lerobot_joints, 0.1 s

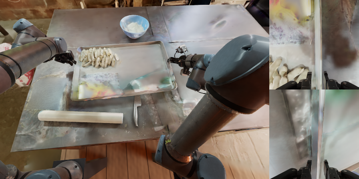R joints 61 -65 123 -178 -54 -12, 646 -341 87, 64 31 -70, -2 92 39, 27. L joints 91 -57 87 -120 -113 0, 670 346 85, 1 -39 -92, -2 92 -39, 25. Camera 98 -13 756, 45 -7 -89, -8 -100 3
{"right_j1.pos": 61.1, "right_j2.pos": -64.6, "right_j3.pos": 123.5, "right_j4.pos": -178.3, "right_j5.pos": -54.3, "right_j6.pos": -11.7, "right_grip.pos": 31, "left_j1.pos": 90.7, "left_j2.pos": -56.6, "left_j3.pos": 87.5, "left_j4.pos": -120.4, "left_j5.pos": -112.9, "left_j6.pos": 0.3, "left_grip.pos": 29}

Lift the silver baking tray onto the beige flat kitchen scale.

{"right_j1.pos": 59.7, "right_j2.pos": -73.2, "right_j3.pos": 123.5, "right_j4.pos": -168.8, "right_j5.pos": -53.7, "right_j6.pos": -13.2, "right_grip.pos": 76, "left_j1.pos": 91.3, "left_j2.pos": -60.3, "left_j3.pos": 83.3, "left_j4.pos": -112.4, "left_j5.pos": -112.9, "left_j6.pos": 1.0, "left_grip.pos": 75}
